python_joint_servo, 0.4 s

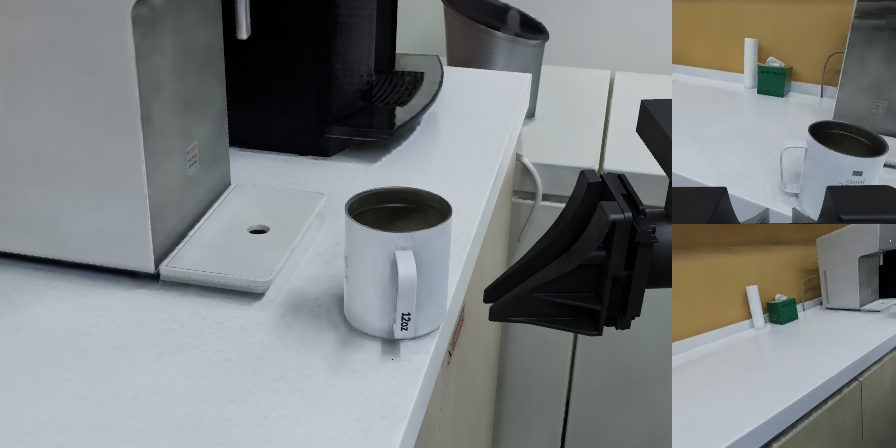R joints -54 123 63 58 -74 -7, 403 -281 48, 94 33 -1, 33 -94 9, 19. Camera 342 378 435, 25 -86 -44, -96 -28 0
arm.servo_j([-0.943, 2.145, 1.097, 1.014, -1.283, -0.124])
arm.gripper.move(0.019)

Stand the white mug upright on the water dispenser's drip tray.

arm.servo_j([-0.856, 2.211, 1.182, 1.019, -1.224, -0.099])
